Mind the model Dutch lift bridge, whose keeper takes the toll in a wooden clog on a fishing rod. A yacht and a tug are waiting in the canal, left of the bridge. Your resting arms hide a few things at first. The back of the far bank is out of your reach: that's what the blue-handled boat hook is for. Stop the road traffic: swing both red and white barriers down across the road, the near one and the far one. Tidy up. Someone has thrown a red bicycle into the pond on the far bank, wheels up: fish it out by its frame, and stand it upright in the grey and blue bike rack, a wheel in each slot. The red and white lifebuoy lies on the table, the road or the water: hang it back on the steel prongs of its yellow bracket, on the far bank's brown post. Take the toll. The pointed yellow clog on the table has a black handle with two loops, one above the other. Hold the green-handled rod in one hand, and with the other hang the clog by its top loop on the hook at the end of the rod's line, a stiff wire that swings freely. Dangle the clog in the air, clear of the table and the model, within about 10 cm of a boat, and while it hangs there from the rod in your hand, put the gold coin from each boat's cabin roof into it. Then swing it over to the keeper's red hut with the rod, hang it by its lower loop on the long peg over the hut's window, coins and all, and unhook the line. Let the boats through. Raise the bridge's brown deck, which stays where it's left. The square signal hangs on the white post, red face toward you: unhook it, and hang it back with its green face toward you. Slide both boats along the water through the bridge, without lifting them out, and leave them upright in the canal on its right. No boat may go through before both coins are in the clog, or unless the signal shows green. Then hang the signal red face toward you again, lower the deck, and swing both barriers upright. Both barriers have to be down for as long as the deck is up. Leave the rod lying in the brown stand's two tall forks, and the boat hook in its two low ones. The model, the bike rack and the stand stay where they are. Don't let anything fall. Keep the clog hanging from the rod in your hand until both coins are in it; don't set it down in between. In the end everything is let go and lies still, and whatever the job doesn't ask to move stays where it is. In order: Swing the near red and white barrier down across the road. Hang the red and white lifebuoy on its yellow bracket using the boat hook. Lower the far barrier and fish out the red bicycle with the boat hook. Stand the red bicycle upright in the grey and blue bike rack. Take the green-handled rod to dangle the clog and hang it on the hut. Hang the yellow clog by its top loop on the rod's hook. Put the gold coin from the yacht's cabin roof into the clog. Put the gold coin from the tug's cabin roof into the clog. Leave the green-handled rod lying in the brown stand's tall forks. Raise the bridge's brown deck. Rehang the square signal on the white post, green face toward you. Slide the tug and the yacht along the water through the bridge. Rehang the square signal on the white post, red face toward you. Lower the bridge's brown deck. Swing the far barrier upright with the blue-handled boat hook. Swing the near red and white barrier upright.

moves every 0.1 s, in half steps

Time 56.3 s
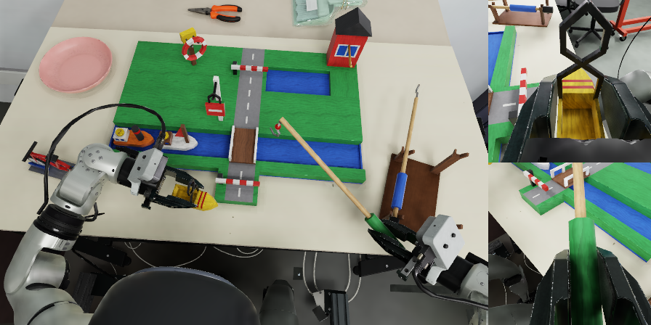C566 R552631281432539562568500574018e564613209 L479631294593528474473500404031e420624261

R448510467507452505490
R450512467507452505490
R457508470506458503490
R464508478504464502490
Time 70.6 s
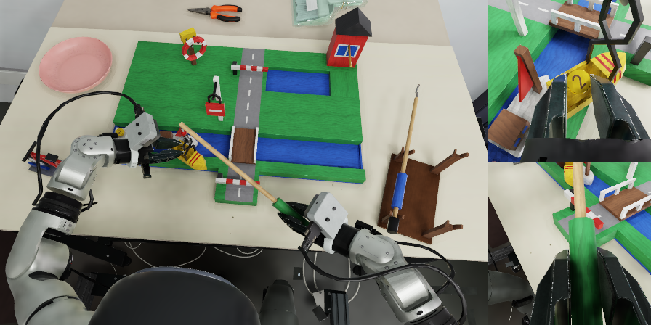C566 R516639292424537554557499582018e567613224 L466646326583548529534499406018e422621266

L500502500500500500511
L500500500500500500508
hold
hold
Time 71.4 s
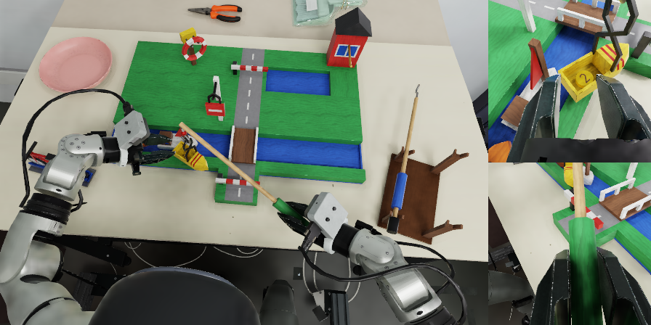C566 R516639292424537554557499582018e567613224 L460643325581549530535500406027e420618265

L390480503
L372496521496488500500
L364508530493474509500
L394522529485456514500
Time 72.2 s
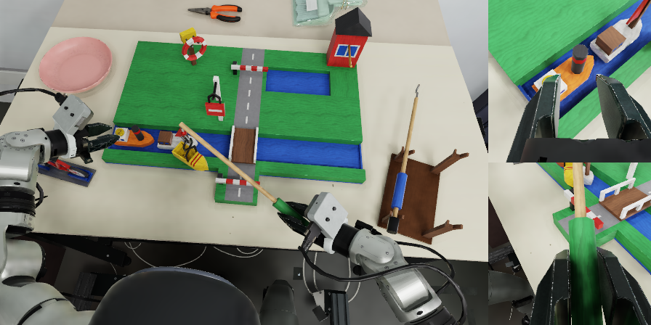C566 R516639292424537554557499582018e567613224 L429644334554563556573498432027e417612264

L472516521481438514500
L473516515483450512500
L479512510487462509500
L490510505492480505500
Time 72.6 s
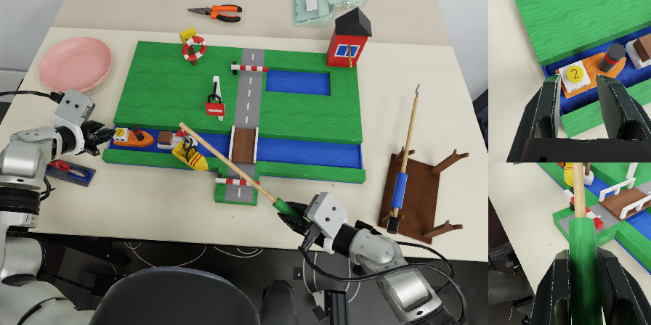C566 R516639292424537554557499582018e567613224 L426645337532571563589500455027e417612264

L496508500494492503500
L500506498
L500506498
L500510496
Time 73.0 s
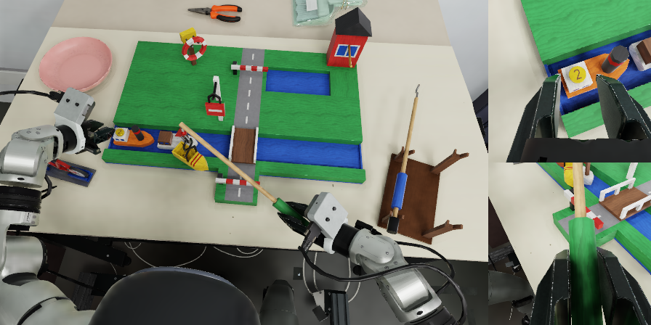C566 R516639292424537554557499582018e567613224 L426645337530571563590500457027e417612265

L500510498
L500508498
L498506498
hold
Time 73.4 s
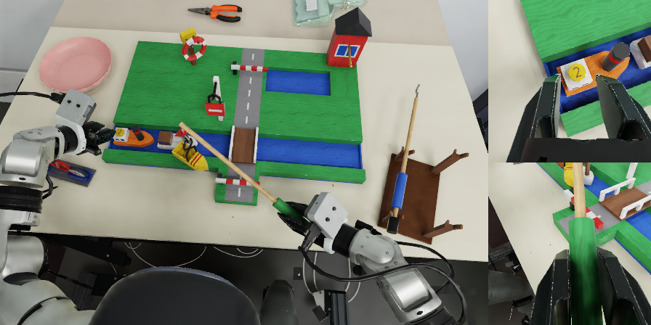C566 R516639292424537554557499582018e567613224 L425646337530572562590499457027e418612265

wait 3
L505516508
L510532515
L510540517
L506534517
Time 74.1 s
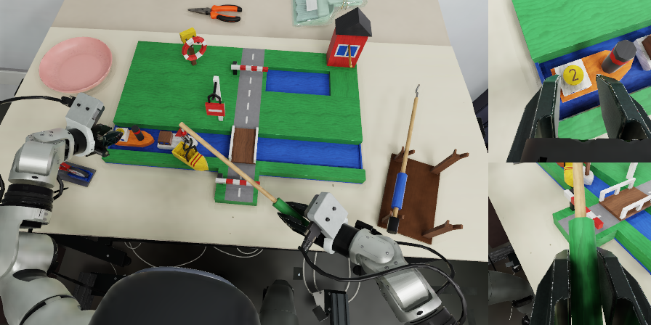C566 R516639292424537554557499582018e567613224 L427651338531572562590498457027e420614266

L503528514
L503524514
L501514508
L500506504
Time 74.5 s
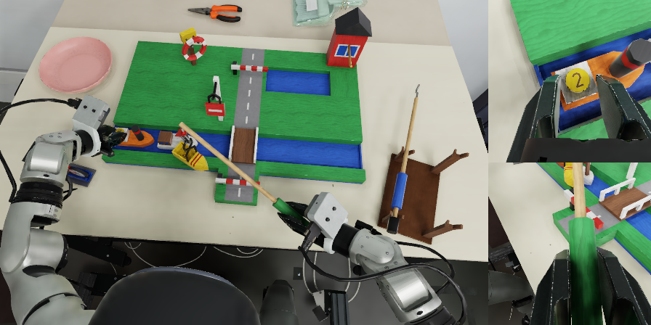C566 R516639292424537554557499582018e567613224 L428655340530572562590499457027e422616268

hold
hold
hold
L502500500502500500473
L502500500500500500473
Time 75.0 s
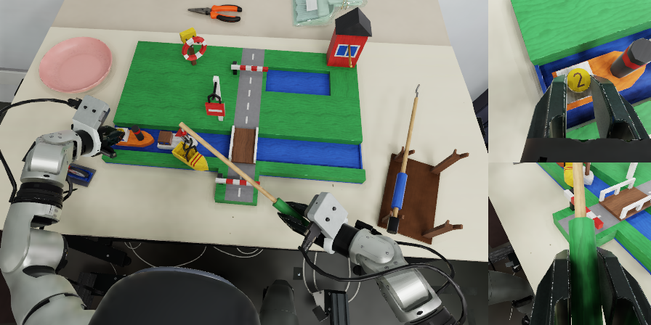C566 R516639292424537554557499582018e567613224 L428655340530572563590500457017e422616268

L502500500500500498484
L500502500500500498484
L500500500500500498484
L500478500
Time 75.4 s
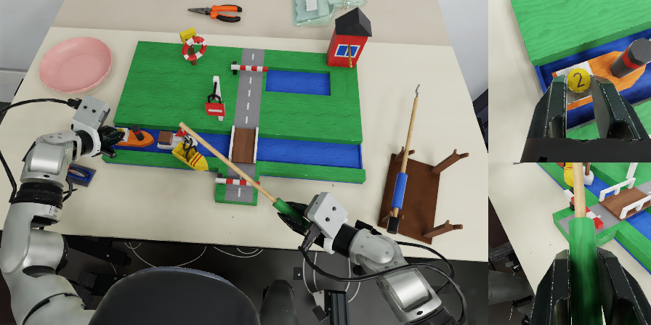C566 R516639292424537554557499582018e567613224 L428655340530572563590500457017e422616268

L502458500
L521448490504514496490
L542450480509526491490
L567462469513542487490
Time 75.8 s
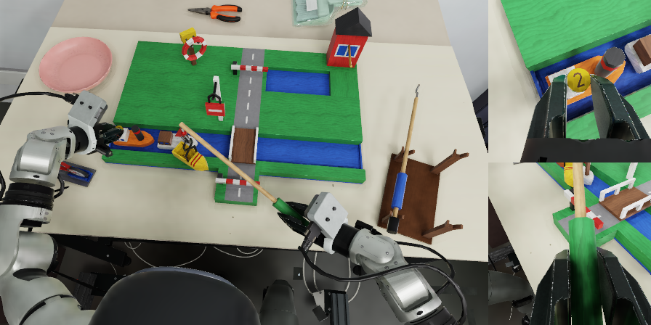C566 R516639292424537554557499582018e567613224 L431649338536571561587499450017e419614266

L583470463516552484490
L591472463518558482490
L590472461520558480490
L588472461520558480490
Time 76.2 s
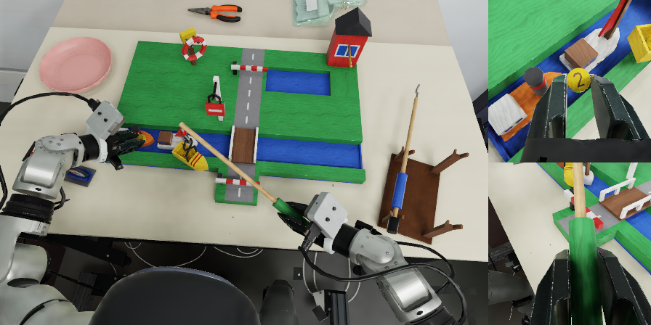C566 R516639292424537554557499582018e567613224 L445647331561562549565495425017e417616263

L586474457520558480490
L584478461518554482490
L577486462517548486490
L562498478511532491490
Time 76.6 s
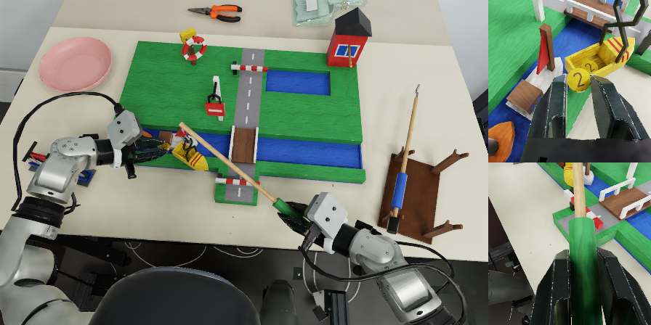C566 R516639292424537554557499582018e567613224 L459644325580550533540497408017e419618263

L550504493508520495490
L537512504504508498490
L529514511
L517510508
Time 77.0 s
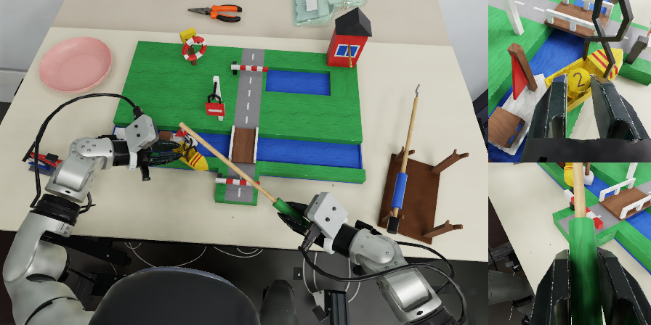C566 R516639292424537554557499582018e567613224 L466647324583548528534497406017e421621265

L507502507
L498496504
L500494504
L500494502
L500494502
L500494502
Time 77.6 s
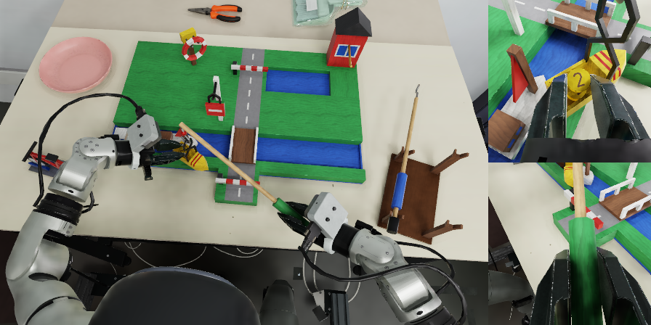C566 R516639292424537554557499582018e567613224 L466647325583548529534498406017e422621265

L500496502
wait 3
L500498500500500500514
L500498500500500500511
L500500500500500500508
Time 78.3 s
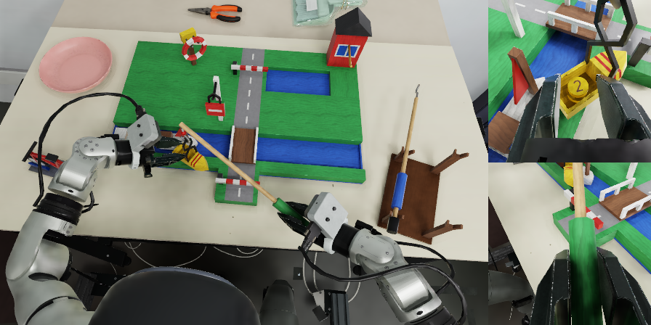C566 R516639292424537554557499582018e567613224 L466646325583548529534499406028e422621265

hold
hold
hold
L477486492502496500500
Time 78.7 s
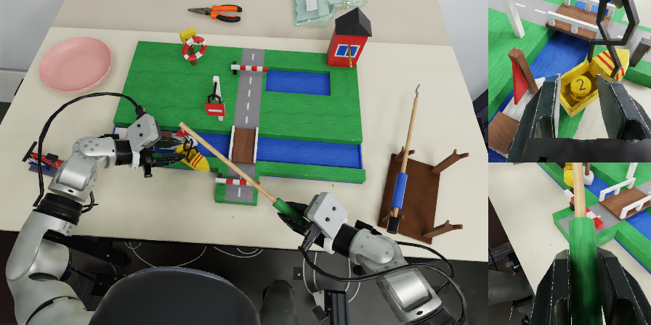C566 R516639292424537554557499582018e567613224 L466646325583548529534499406028e421621264

L456470484502494498500
L454460485509476487500
L471456489513462474500
R511482493500504500490 L487458495519456470500
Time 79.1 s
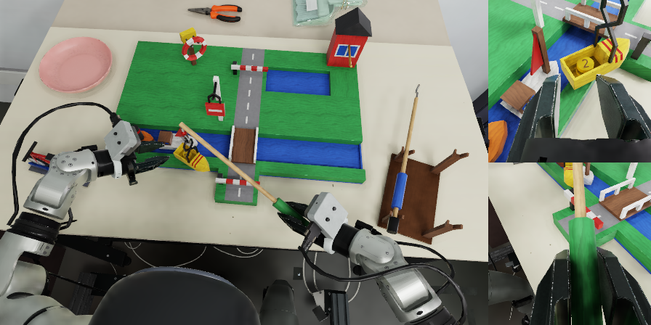C566 R516639291425538554558499582018e567612223 L458643322579542545549500413028e415620256

R521466486500510500490 L494454503521456472500
R528448483502514502490 L500458504523456471500
R529436489506514503490 L506462501523456471500
R538444494506516501490 L518468498521460474500
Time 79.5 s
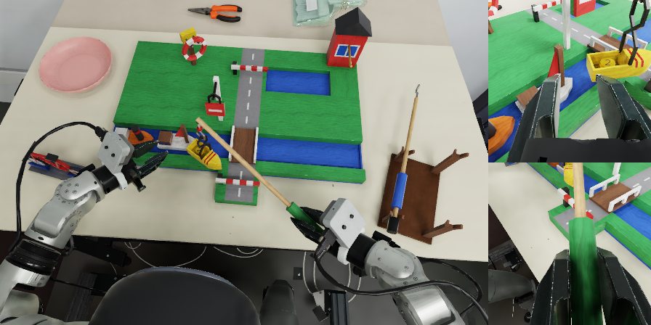C566 R522634288430539560565500576018e567606216 L458639322568525569571501430028e414624247

R546454495506518501490 L524472498520464480500
R552470499504522502490 L518482496513480487500
R556482500504524502490 L508492497506492495500
R557490502504524500490 L502502498
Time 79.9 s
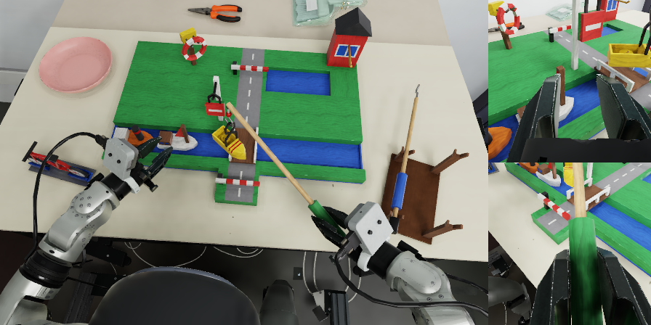C566 R530630287437538568573499569018e566605210 L460635323561514578579500439028e415628244

R561494504502524500490 L502506496
R563498506500524498490 L502506496
R563498506500524500490 L502508496
R559500506500526500490 L516504494504492498500
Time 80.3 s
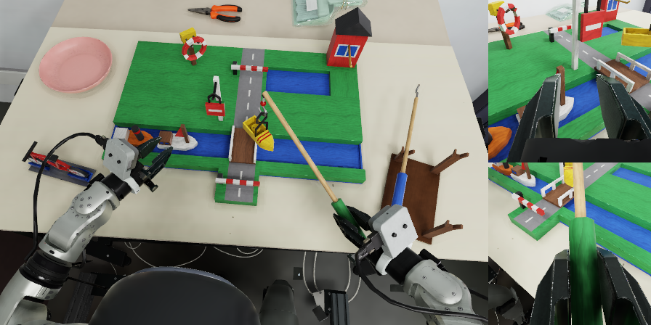C566 R540629288447537576581499558018e564606206 L461635322560514578579500439028e415628244

R559500506500526500490 L529502493509486493500
R555502510498528500490 L543498492513484491500
R554502513498528500490 L545498491513484493500
R548502517498530502490 L547498491511484493500
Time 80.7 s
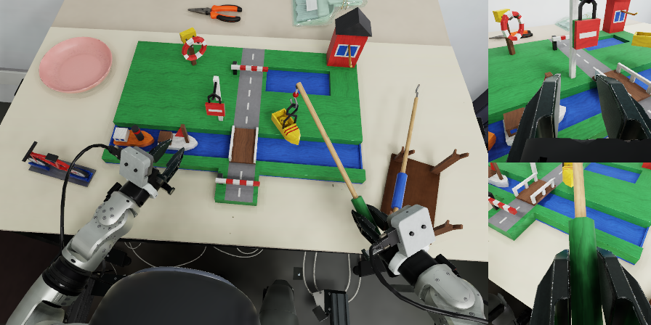C566 R549630289460538583590498544018e563607205 L467635322552506585585500448028e420634244

R544502522498530502490 L547496491514484495500
R539502530498530502490 L547496489514486495500
R534506533496530500490 L549496489514486495500
R528508537494530501490 L535498490510492495500
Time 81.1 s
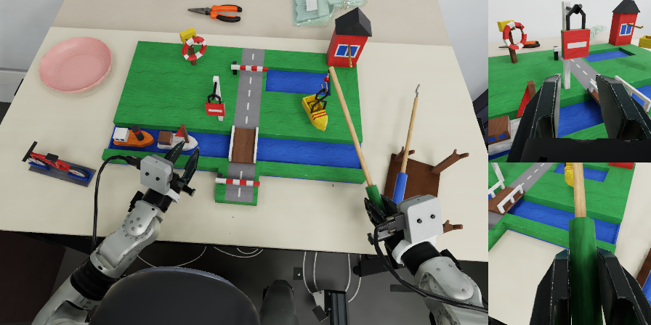C566 R555629294473538588595498530018e564607207 L473635321544499590590500456028e425639244

R524510540494532503490 L521498492
R523512544494532503490e513510545 L510500495
R521514546492532503490 L508502495
R517516547492530501490 L508502495
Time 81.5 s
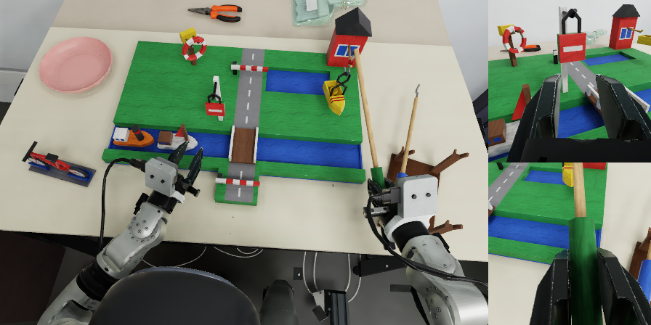C566 R558629302489539591599498513018e567609215 L475634321542497591591501458028e427640244

R515520547490526501490 L508502495
R508520543492520503490 L506502497
R506518540494516503490 L504500498
R502516536494512503490
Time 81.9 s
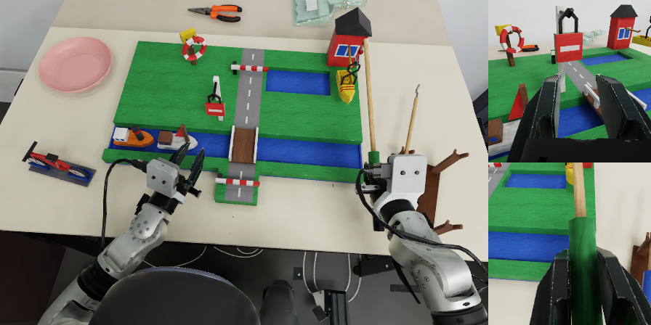C566 R559631312500542591600499501018e568609225 L476635320543496590590500457028e427640244

R500512536496512500490
R500512522496508500490
R503512506496504500490
R504506500
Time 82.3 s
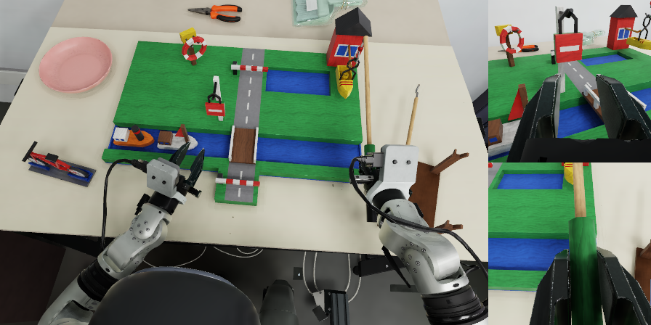C566 R558633315503543590600499497018e568610230 L476634320543496590590500457028e427640244

R502496502
R502494502
R502494504
R502494504
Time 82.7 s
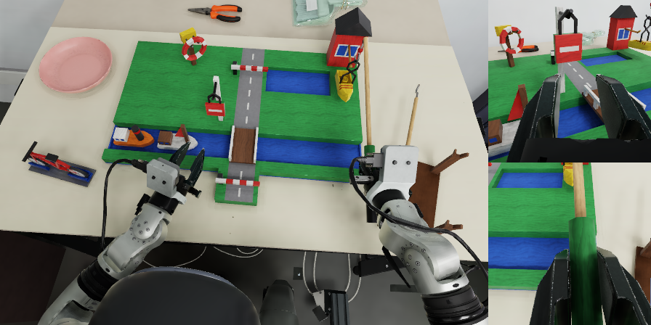C566 R558633315503543590600499497018e568610230 L476634320543496590590500457028e427640244

R502494502
hold
hold
hold
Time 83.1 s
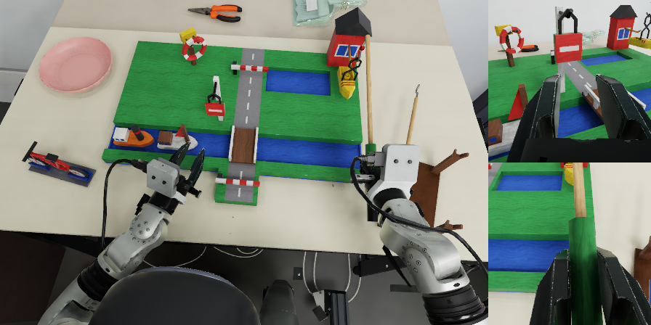C566 R559632315503543590600499497018e568610230 L476634320543496590590500457028e427640244

hold
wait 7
R503496514 L500500500498500500489
R507490525 L500500500500500500489
R509494533 L500500500500500500494
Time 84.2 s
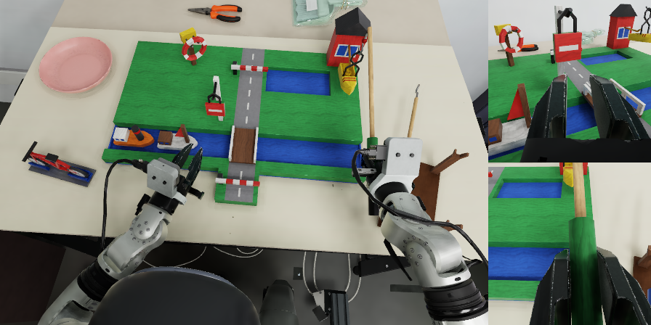C566 R559630318504541591600499497018e568610233 L476634320543497590590500457017e427640244

R509506531
R507512531
R509512533
R507516529
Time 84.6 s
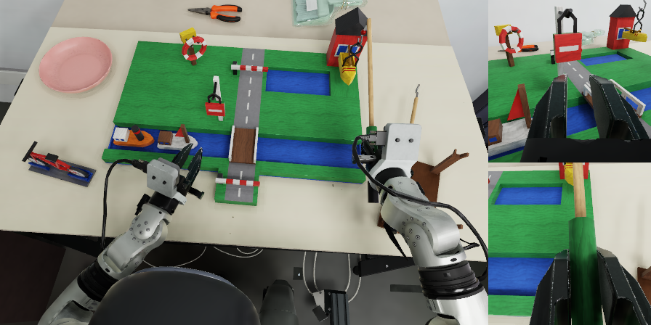C566 R560630324503542591600500497018e567611238 L476634320543497590590500457017e427640244

R507518527
R506528516
R503534508
R500536504
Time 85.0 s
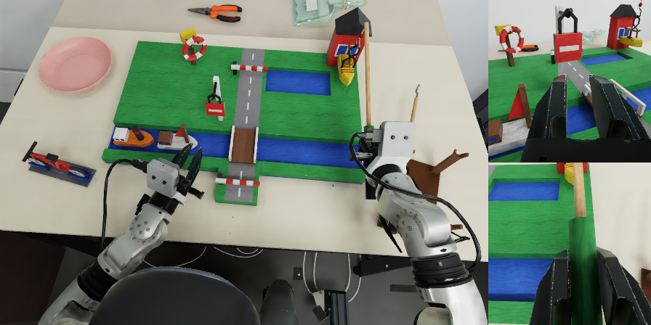C566 R560635326503544590600500496018e566613240 L476634320543497590590500457017e427640244

R500536504
R501532494
R500528482
R497514468
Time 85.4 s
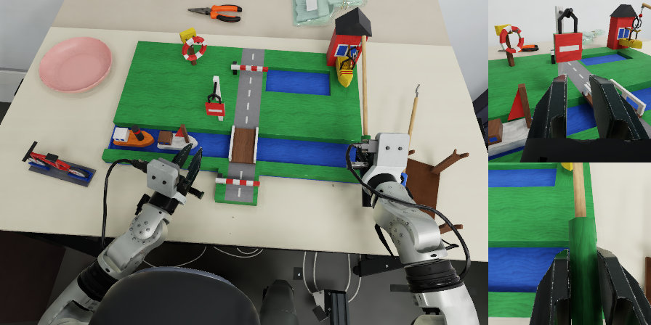C566 R561641324504544589600500496018e565616239 L476634320543497590590500457017e427640244

R494496460
R494488456
R490486459
R517474474500502500490 L506506501484502506500
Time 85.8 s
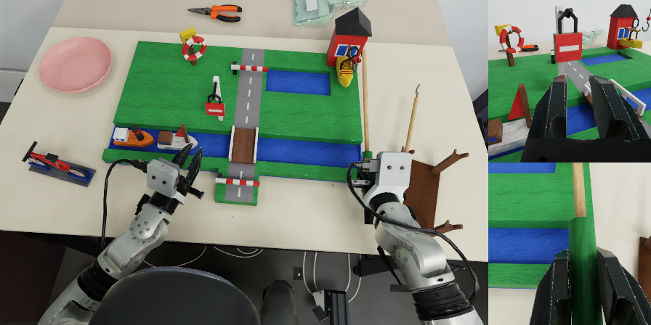C566 R561642316504545589600498496018e567613231 L476635320543497590590500457017e427640245

R547462489494506499490 L512512501471506509500
R586452493484512498490 L520520500451508517500
R611456489476518500490 L522526500440508520500
R622466475474524505490 L532536497432502523500
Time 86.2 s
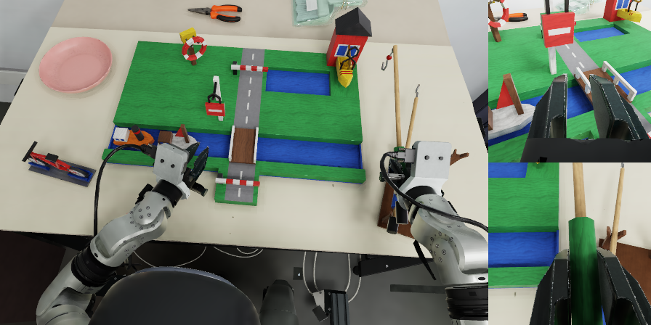C566 R575633314512552585599495490018e569604231 L479636321545524586589497455017e428637254

R623482461475528509490 L536544496428496525500
R615506446475532511490 L536542494442488522500
R608516441477532510490 L526540495458484522500
R589526443479530510490 L522532498470482519500
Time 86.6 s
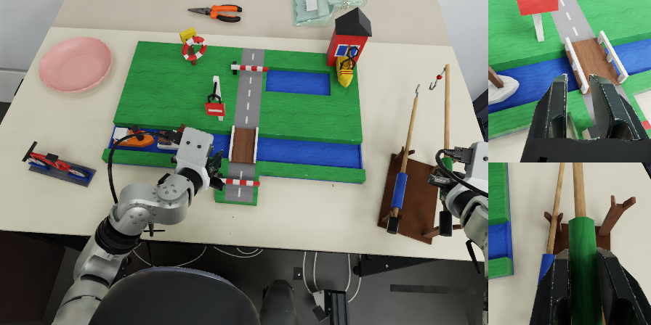C566 R594633306521564574596498474018e569598231 L486640321534553577593494463017e440636266

R575524448483526508490 L524526502474482519500
R549516467488516503490 L526524501476480519500
R528508481492508501490 L526524503476478519500
R513504491 L518516500485486512500
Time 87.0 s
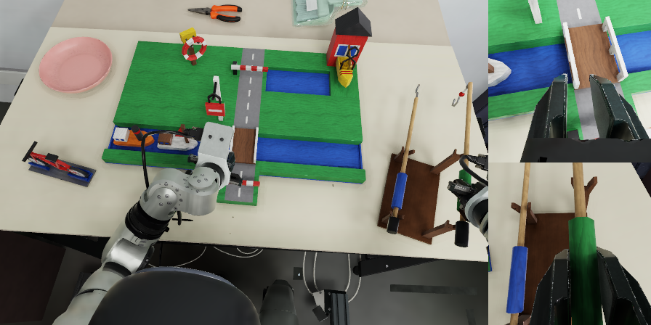C566 R600635302525568569594500466018e569597232 L491644322519566573597499475017e449634271

R509506491 L508508501493494507500
R507506491
R507504493 L504498500
R506502495 L506496499
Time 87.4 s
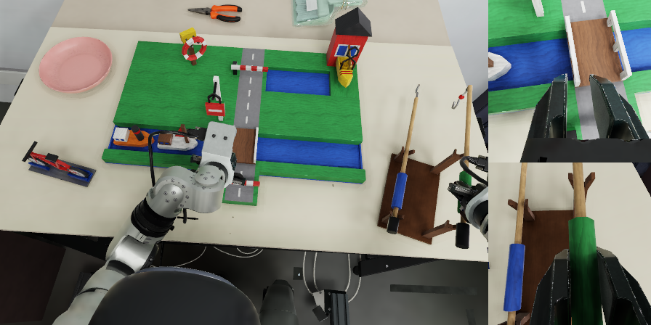C566 R601636301525569568594499466018e569597232 L490645322516568572597501477017e451634271

R506500495 L506494499
L504496500
L504498500
hold
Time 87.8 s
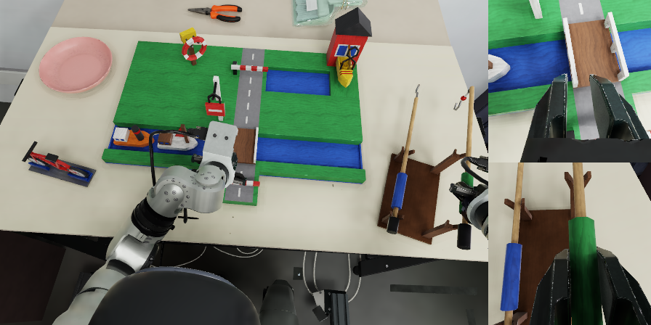C566 R601635301526569568594499465018e569598232 L491644322517568572597501477017e452633272

hold
R498518502 L501518508494490501500
R499536506 L501538514490480501500
R499548508 L498548518488474501500
R499550506 L494548519492476501500
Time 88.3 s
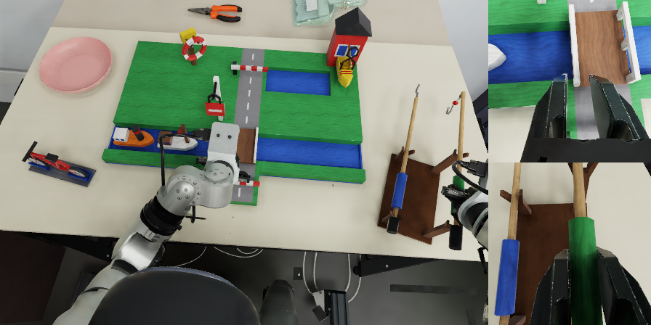C566 R601641301525569568594499466018e569600233 L491650323509572569599501486017e454634271

R500536504 L495540513496484500500
R498530504 L497536508500492500500
R496520502 L496522504
R496514500 L498510502
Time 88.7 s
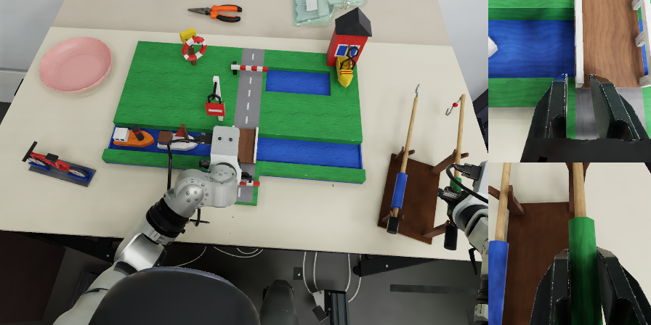C566 R602644302527568568594498465018e569603233 L491655324506573568600500491017e454635270

R496512498
R496512498
R496512498
R494512499
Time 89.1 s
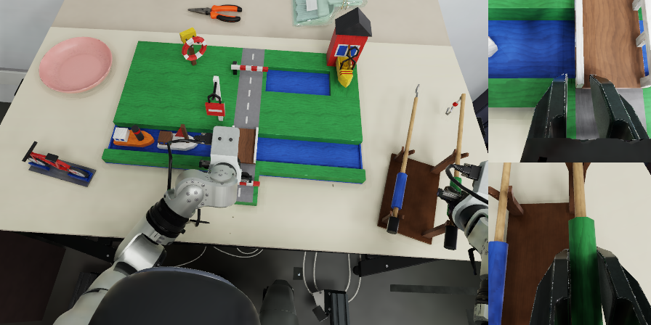C566 R602644302527568568594498465018e569603233 L491655324506573568600500491017e454635270

R494510497
R494510497
R496508496
R496508496
R496508496
R496506496
R498506498
R498504498
R498504498
R498504498
R498504498
R498504498
R498504498
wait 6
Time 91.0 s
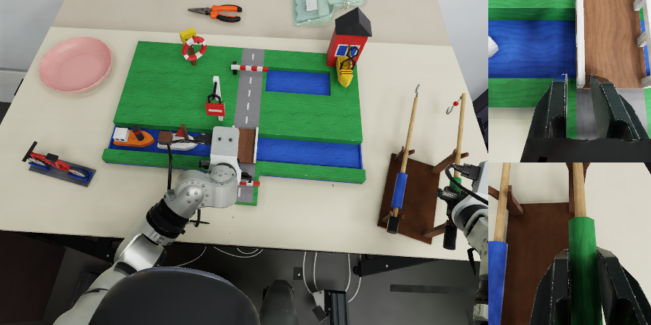C566 R602645302527568569594498465018e569603233 L491656324506573568600500491017e454635270

R498502498500500502528 L500500500500500500489
R498502498500500502528 L500500500500500500489
R500498502502500500523 L500500500500500500495
R507482511508502495505
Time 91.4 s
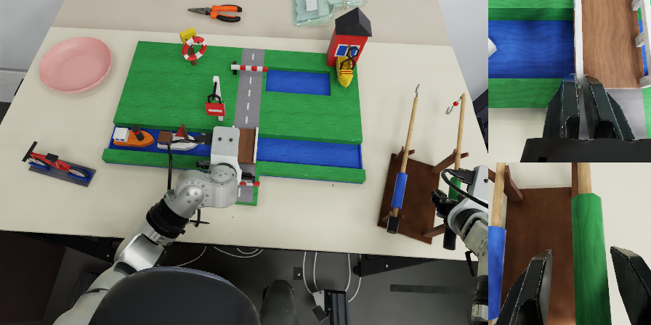C566 R601648300525571566594500465043e569604233 L491656324507573568600500491005e454635270

R507482511508502495500
R507482511508500495500
R507482511508500495500 L500500500500500500507
R504460496506500495500 L500484504496500500500
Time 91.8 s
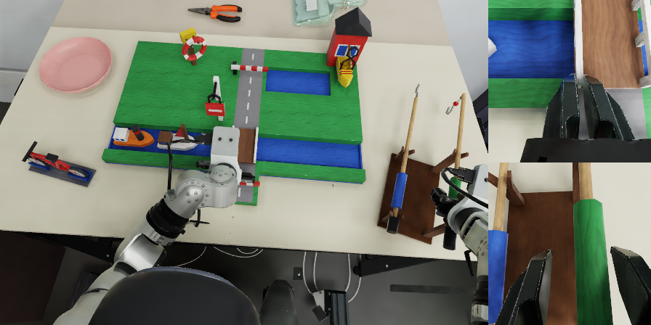C566 R601647301525570567594500465044e569603232 L491656324507573568600500490005e455635271

R498438480 L501470510
R486434485510494499500 L500458516494498501500
R474436503519486504500 L500454520494498501500
R473442511527480505500 L501456526492500499500
